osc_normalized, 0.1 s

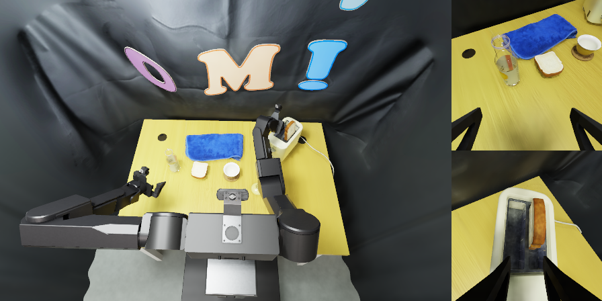R 617 -252 230, 40 -58 -72, -58 -76 29, 36. L 317 361 217, 71 -41 -57, -50 -86 -1, 99. Camera -177 4 1264, 53 2 -85, 2 -100 -1

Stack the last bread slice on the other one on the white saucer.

[0.003, -0.025, -0.022, -0.007, -0.007, 0.022, 0.25, 0.000, 0.000, 0.000, 0.000, 0.000, 0.000, -1.00]
